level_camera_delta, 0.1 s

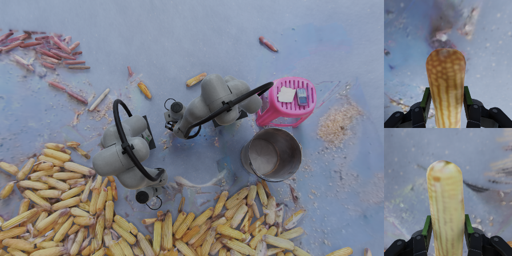R -271 1586 -91, -4 99 11, 83 10 -55, 45. L -85 1585 356, 0 100 0, -89 0 46, 46. Camera 1672, 0 98 19, 100 0 0

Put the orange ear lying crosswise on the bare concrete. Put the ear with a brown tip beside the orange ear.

R501496500500500499460 L501499499499500499460
